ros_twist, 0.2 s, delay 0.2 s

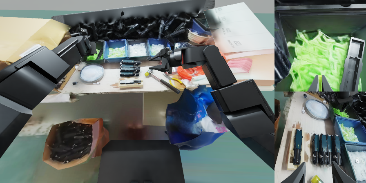R 585 -43 156, 22 87 -43, 90 -2 43, 36. L 785 321 56, 56 6 -82, 11 -99 1, 4. Base. Camera 219 24 528, 50 0 -87, 0 -100 0

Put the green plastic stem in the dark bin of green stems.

right_twist: {linear: {x: 0.000, y: 0.000, z: 0.000}, angular: {x: 0.00, y: 0.00, z: 0.00}}
right_gripper: {position: 0.036}
left_twist: {linear: {x: 0.000, y: 0.000, z: 0.000}, angular: {x: 0.00, y: 0.00, z: 0.00}}
left_gripper: {position: 0.020}
cmd_vel: {linear: {x: 0.000, y: 0.000}, angular: {z: 0.00}}
